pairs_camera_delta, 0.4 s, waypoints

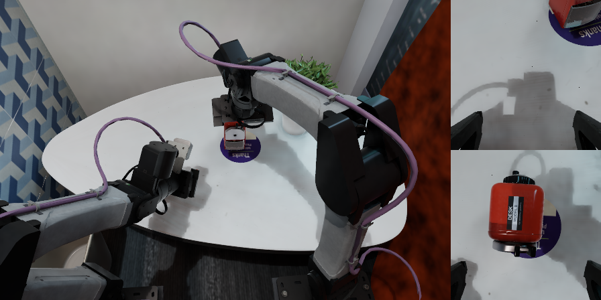R 40 -83 748, -1 20 98, 100 -8 3, 90. L -110 56 750, 24 -16 96, 95 24 -20, 69. Camera 718, -1 -59 -81

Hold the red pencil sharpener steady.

R: position x=-17 y=-18 z=+24 rotation rx=+2.2 ry=+0.2 rz=+0.9 | L: position x=+68 y=-23 z=+42 rotation rx=+18.9 ry=+7.1 rz=-1.5 grip=-1
